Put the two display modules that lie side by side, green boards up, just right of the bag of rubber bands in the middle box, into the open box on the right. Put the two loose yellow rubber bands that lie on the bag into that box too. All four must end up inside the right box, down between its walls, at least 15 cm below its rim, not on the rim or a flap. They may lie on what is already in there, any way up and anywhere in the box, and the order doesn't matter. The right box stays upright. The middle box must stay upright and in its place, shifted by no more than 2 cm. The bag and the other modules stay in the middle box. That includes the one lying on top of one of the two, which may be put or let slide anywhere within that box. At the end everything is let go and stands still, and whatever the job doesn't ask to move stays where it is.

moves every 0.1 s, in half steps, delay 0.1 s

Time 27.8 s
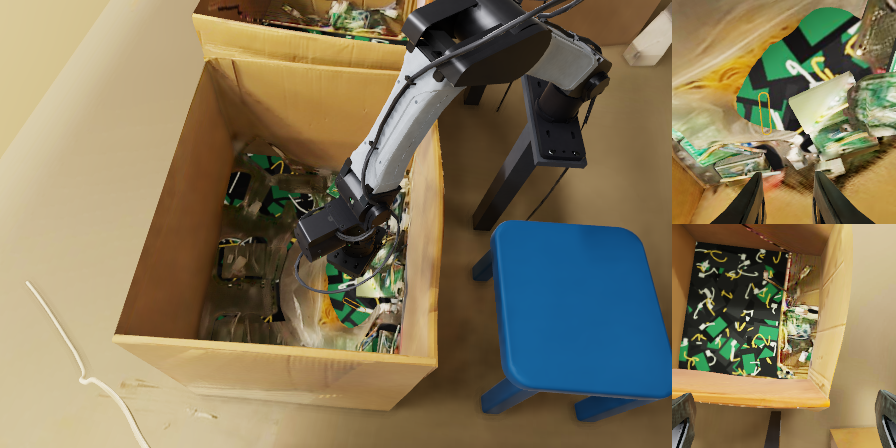C563 R532573499454589502507502600099 L508693323499600491551508586028

L513552462
L512544470
L507536473
L505534475
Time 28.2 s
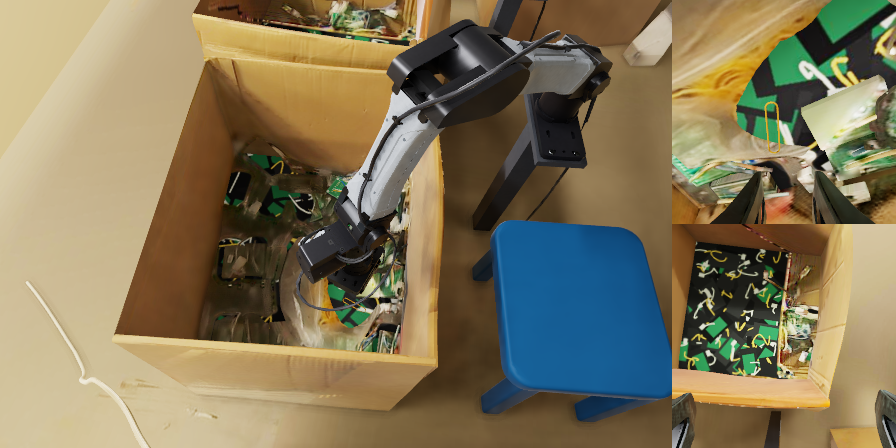C563 R532573499454589502507502600099 L508703319500600491550508586028

L512532480
L512526480
L510520481
L507516479
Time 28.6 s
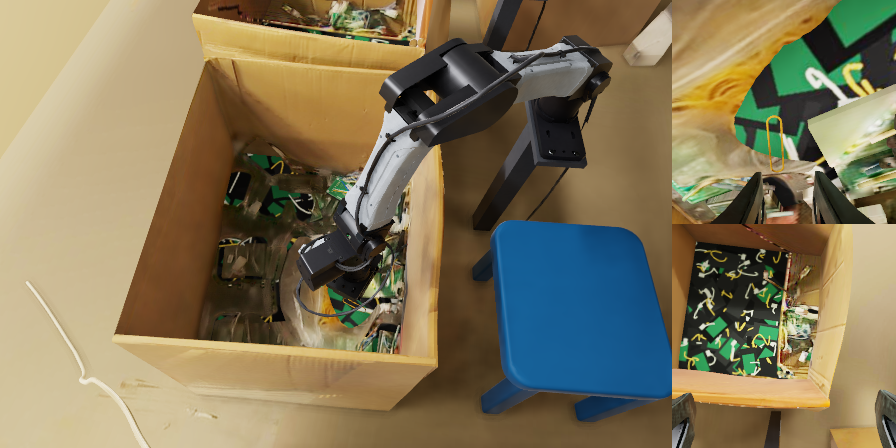C563 R532573499454589502507502600099 L508709318500600491551508586028

L510516481
L510516481
L512516480
L512510482
